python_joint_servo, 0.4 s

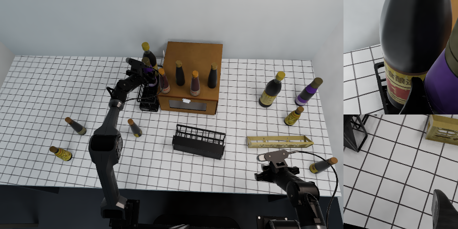R joints 6 48 -36 10 51 -13, 205 -252 178, 49 14 -86, 26 -97 -1, 24. L joints 0 124 -102 -56 25 63, 614 263 184, 81 -28 -51, -32 -95 1, 46. Camera -6 2 1029, 42 13 -90, 11 -99 -10
right.servo_j([0.113, 0.838, -0.625, 0.171, 0.887, -0.223])
right.gripper.move(0.024)
left.servo_j([-0.002, 2.172, -1.779, -0.969, 0.432, 1.095])
left.gripper.move(0.046)

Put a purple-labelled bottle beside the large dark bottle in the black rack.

left.servo_j([-0.009, 2.199, -1.756, -1.043, 0.413, 1.190])
left.gripper.move(0.001)
